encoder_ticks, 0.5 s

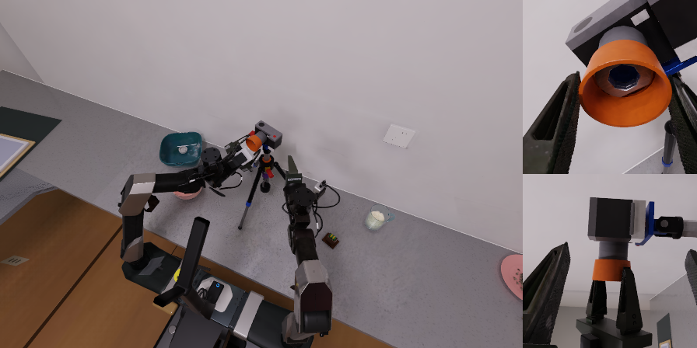R joints 27 83 -67 -22 2 88, 377 -136 432, 87 50 1, 1 0 -100, 72. L joints -52 106 -98 -15 38 42, 406 10 442, 96 -28 0, -22 -77 -60, 53. Camera -161 -277 1152, 54 24 -81, 41 -91 0
2356,2989,1283,1803,2071,3049,72,1456,3259,928,1882,2476,2525,53

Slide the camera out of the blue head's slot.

2356,2989,1283,1803,2071,3049,72,1456,3259,928,1885,2481,2525,72
